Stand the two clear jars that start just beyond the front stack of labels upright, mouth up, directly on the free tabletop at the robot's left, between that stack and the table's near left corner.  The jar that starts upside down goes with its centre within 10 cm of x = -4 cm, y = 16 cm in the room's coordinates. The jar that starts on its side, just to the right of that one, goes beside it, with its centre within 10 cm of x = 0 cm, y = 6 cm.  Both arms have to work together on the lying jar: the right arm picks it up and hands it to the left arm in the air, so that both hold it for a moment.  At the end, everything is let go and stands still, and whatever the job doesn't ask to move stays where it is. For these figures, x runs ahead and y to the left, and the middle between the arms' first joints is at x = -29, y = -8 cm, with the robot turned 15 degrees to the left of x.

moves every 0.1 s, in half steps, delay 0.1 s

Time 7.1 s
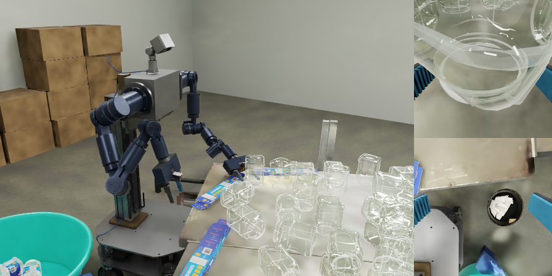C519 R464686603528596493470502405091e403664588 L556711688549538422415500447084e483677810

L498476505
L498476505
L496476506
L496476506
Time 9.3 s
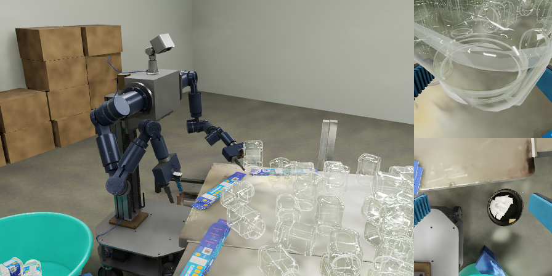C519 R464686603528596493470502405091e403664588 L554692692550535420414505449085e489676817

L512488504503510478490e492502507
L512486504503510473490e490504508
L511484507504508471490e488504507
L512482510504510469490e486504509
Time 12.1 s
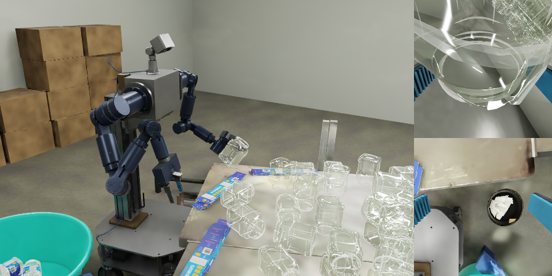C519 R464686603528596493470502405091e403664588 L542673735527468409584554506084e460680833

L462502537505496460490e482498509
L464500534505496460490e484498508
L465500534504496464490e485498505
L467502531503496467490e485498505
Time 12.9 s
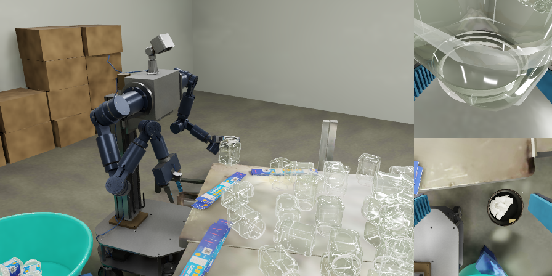C519 R464686603528596493470502405091e403664588 L528673748515462409599508513084e453679835

L484500514501498485490e492498503
L489500510500498489490e494498502
L494498506500498494490e496500501
Le498500501
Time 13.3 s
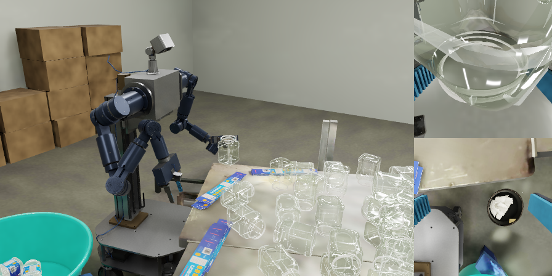C519 R464686603528596493470502405091e403664588 L526674750514462408599500515084e452678836

hold
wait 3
L502514499e508502497
L501544497e518504491
L499562498499500503490e528504488
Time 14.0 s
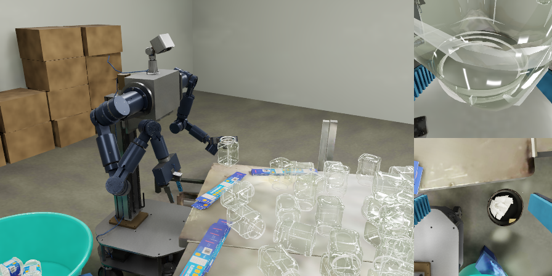C519 R464686603528596493470502405091e403664588 L525677750514463408599500515084e453678836

L500548500e522504490
L500520500e511502494
hold
hold
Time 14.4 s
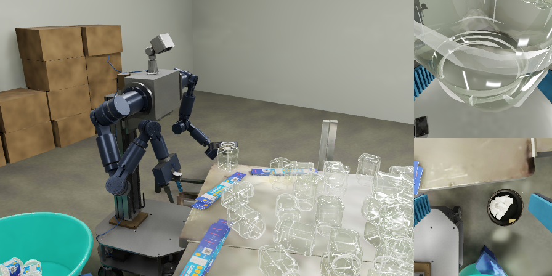C519 R464686603528596493470502405091e403664588 L525684750514461409599501514084e456679834

hold
hold
L502502499500500500514
L502502499500500500509
L501492504500500500506
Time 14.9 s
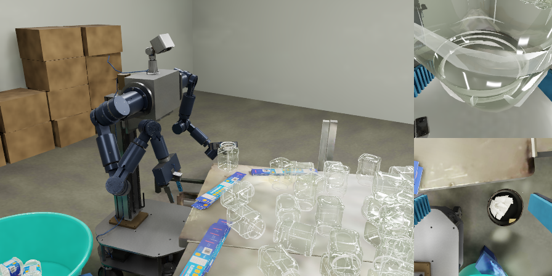C519 R464686603528596493470502405091e403664588 L525684750514461409599501515090e456679834

L499478509
L498476511
L498478511
L499478509
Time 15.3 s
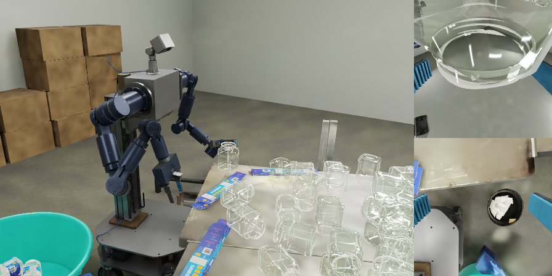C519 R464686603528596493470502405091e403664588 L525680751514461409599501515093e454679835

L500478511
L498478511
L498478511
L500478511
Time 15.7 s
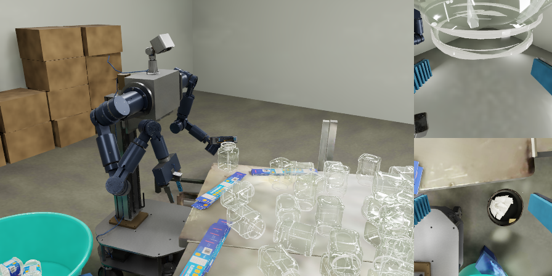C519 R464686603528596493470502405091e403664588 L525674754514461409599500515093e452678838

L499478509
L497476510
L498476511
L500478511
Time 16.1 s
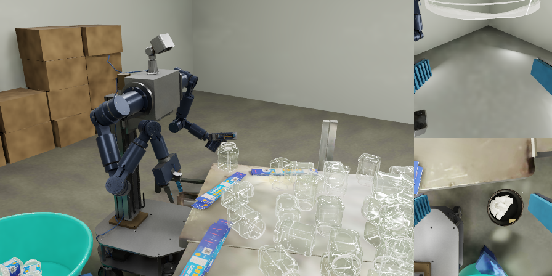C519 R464686603528596493470502405091e403664588 L524669756514461409599500515093e450677840

L500478511
L500476511
L497478510
L497478510500502500460
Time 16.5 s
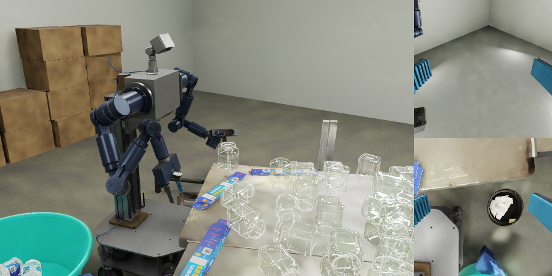C519 R464686603528596493470502405091e403664588 L524665758514461409599500515093e448677841

L500478511500502500460
L500488506501500502470
L501498502501500502488
L500500500500500500494
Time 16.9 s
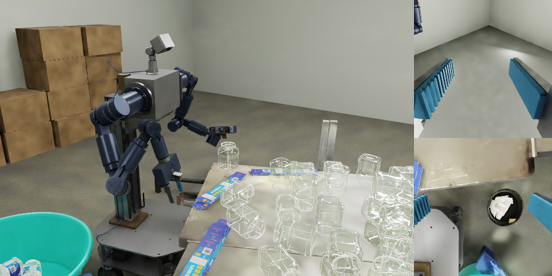C519 R464686603528596493470502405091e403664588 L524662760514462409599500514050e447676843

hold
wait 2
R503500501e503500501
R510502505502506499500e508500504
R520504510506512500500e515502507
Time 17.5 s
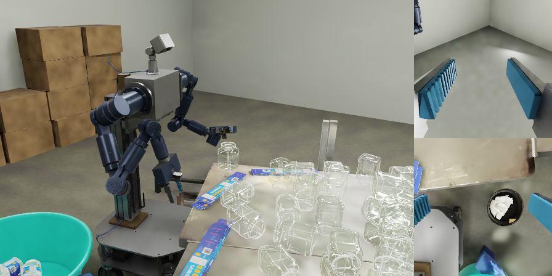C519 R464686603528596494468503405091e404665588 L524662760514462409599501515047e447676843

R531506514510518498500e523502511
R539506520512524498500e529502515
R547506524515526499500e537502519
R557506528515530499500e544500522
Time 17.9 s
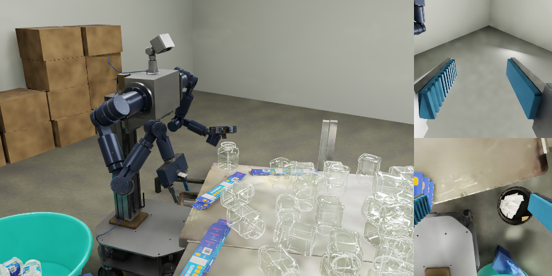C519 R472688607528596497453511413091e410665591 L524662760514462409599501515047e447676843

R563506535516536498500e549498525
R567506539517538500500e553496528
R571504543520540501500e558494530
R576500547519542500500e559490534
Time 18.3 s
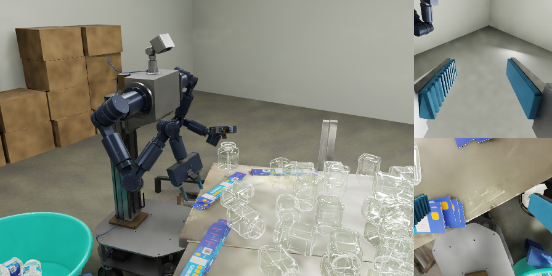C519 R484689613527596501432520429091e419664596 L524662760514462409599501515047e447676843

R578500551517544500500e560488538
R577498555518544502500e563482539
R578496557518546502500e564478541
R577492560516546503500e562474543
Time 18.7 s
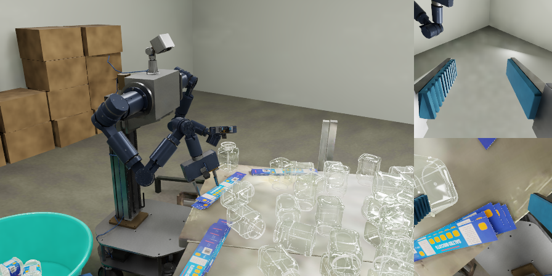C519 R502689625527596505411527465091e433661605 L524662760514462409599501515047e447676843

R576490562514546503500e561472546
R573488561513546502500e557468547
R569486560513544502500e553466547
R562484560511544502500e551464547
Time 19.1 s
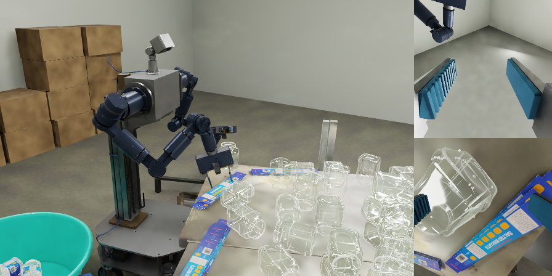C519 R517687638527596506404527501091e445655614 L524662760514462409599501515047e447676843

R560482559509544501500e547462549
R555482557506542500500e543460548
R549482553506540500500e538460546
R543482548504536499500e533462543
